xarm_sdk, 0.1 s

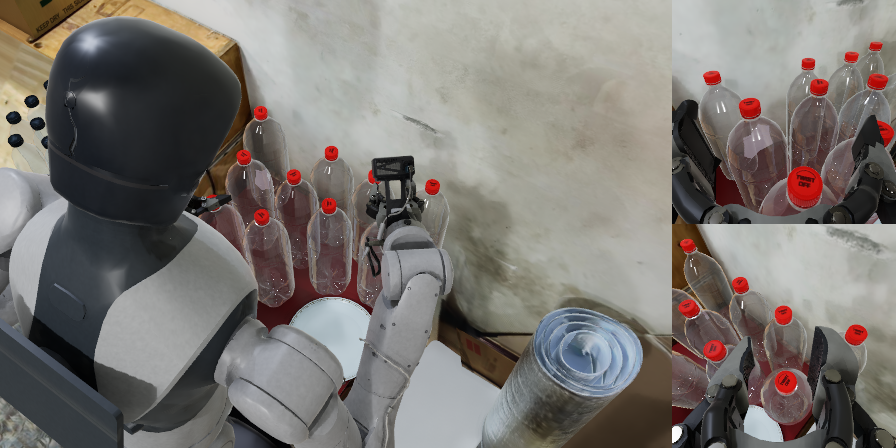R 447 -144 427, 73 61 -31, 64 -77 -2, 47. L 319 180 372, 93 -35 9, -35 -94 -1, 113. Camera -210 -459 1356, 47 31 -82, 55 -83 0
right.set_servo_cartesian([446.7, -144.0, 426.8, -176.0, -72.0, 35.9])
right.set_gripper_position(328)
left.set_servo_cartesian([319.1, 180.1, 371.8, -7.9, -84.7, 167.7])
left.set_gripper_position(794)

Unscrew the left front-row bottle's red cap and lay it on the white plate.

right.set_servo_cartesian([444.2, -115.0, 449.2, -177.1, -74.1, 40.9])
right.set_gripper_position(323)
left.set_servo_cartesian([308.8, 173.0, 364.7, 0.1, -84.6, 161.2])
left.set_gripper_position(788)
